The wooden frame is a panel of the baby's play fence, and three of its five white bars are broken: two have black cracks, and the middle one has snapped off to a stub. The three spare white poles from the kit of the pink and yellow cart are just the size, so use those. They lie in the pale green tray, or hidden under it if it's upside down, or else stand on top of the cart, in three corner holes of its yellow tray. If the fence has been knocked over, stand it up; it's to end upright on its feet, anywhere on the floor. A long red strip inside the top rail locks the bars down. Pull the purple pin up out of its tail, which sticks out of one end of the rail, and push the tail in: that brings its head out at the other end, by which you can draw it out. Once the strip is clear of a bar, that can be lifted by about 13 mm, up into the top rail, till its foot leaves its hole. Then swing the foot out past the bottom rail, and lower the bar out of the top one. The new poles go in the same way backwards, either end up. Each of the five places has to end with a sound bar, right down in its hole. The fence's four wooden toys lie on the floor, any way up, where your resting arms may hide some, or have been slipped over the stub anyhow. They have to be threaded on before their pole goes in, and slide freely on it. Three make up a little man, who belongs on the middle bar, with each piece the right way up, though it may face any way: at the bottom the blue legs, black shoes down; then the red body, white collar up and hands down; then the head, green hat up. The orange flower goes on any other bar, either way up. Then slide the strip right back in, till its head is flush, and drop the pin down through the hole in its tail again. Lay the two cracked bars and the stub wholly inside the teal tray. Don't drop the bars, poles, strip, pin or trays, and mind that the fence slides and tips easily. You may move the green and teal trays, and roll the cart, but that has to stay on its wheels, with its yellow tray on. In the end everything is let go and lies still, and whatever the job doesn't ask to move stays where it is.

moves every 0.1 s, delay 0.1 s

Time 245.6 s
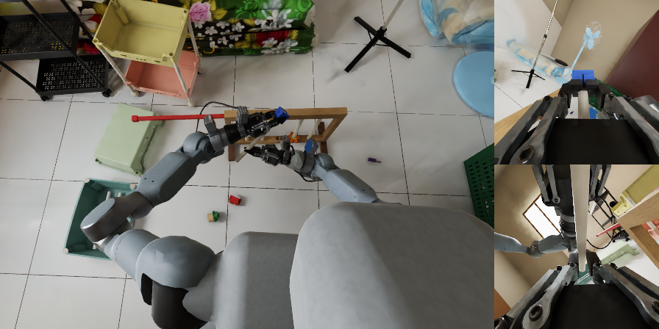C575 R499721327404473510492559580015e612696254 L531701348592484535524451416036e413677256

L481518487
L480518487
L480518487
L488512492
L490510493
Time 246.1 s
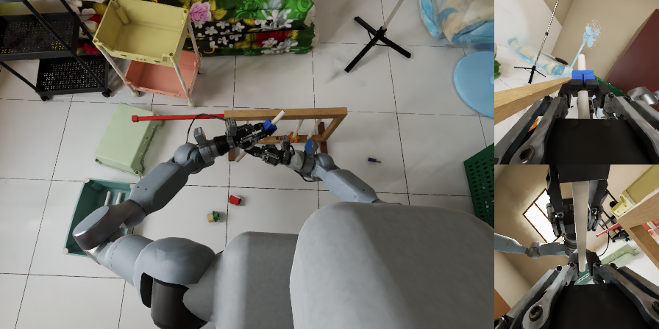C575 R499721327404473510492559580015e612696254 L523709341592484535524451416036e410675251

L489509492
L487512491
L491508495
L493506496
L494505496e500502493
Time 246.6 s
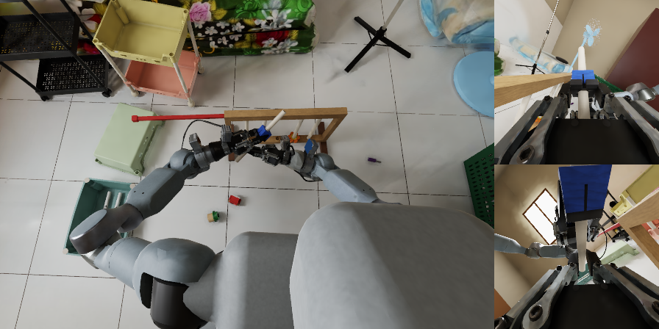C575 R499721327404473510492559580015e612696254 L519713338592484535524451416036e409675249

L493506496e500502493
L494506496
L495506496
L495505496
L496504497
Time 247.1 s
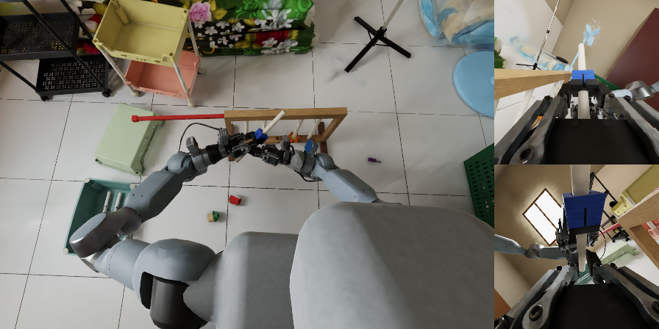C575 R499721327404473510492559580015e612696254 L516715336592484536524451416036e409675247

L497502499500499500516
L498501500500499500516
L499501500500500501514
L499500500500500501505
hold
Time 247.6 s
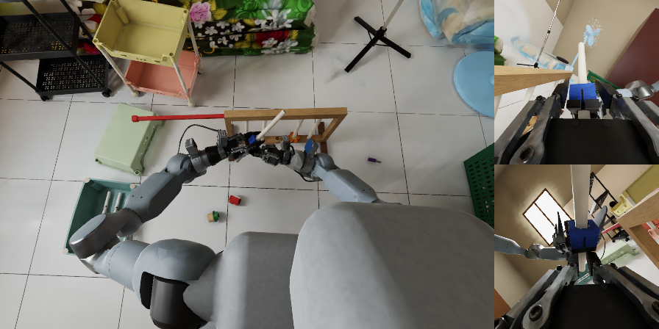C575 R499721327404473510492559580015e612696254 L515716336592484536524451416050e408675246

hold
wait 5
L486497498
L471494496
L476496498
L477499495500496504526
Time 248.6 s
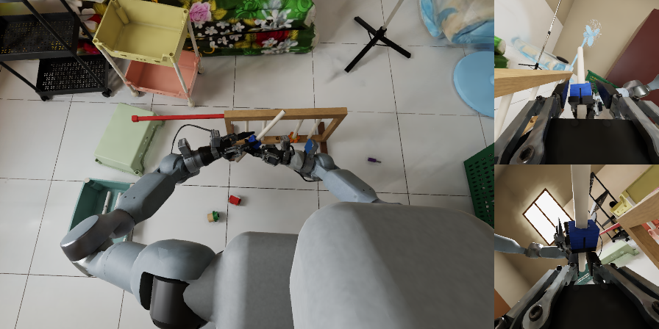C575 R499721327404473510492559580015e612696254 L509714335592485536525451416050e405670244

L471498490499493507526
L470498489498493508519
L478504484497493510506
L479512480496491512500
L487510483497495508500e488472488
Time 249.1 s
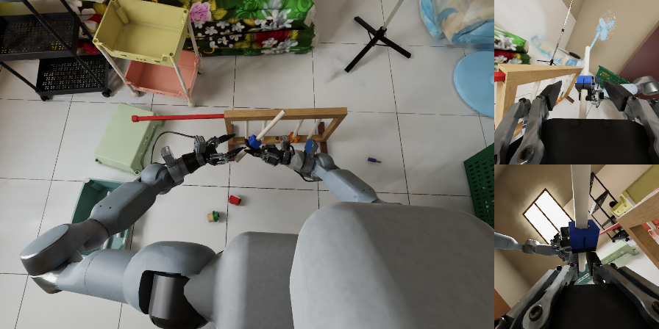C575 R499721327404473510492559580015e612696254 L494716331588500548543454422076e395655238

L493514482497496508500
Re502497505 L489522483496494511500
Re503497505 L491521480496496510500
R499502498 L495523479495496509500
R499501499 L495527479495496510500
